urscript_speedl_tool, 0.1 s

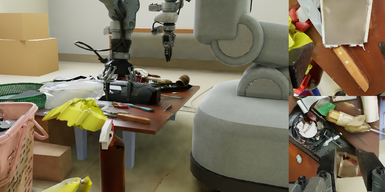R 108 188 1438, 0 100 1, 36 -1 93, 25. L -84 261 1008, -5 98 -18, 83 14 54, 76. Camera 318, 0 24 97, 100 0 0

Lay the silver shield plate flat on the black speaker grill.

speedl(in_tool([0.000, 0.000, 0.000, 0.00, 0.00, 0.00]), a=5) # right
rq_move(189) # right
speedl(in_tool([0.001, -0.005, 0.026, 0.07, -0.03, 0.07]), a=5) # left
rq_move(61) # left
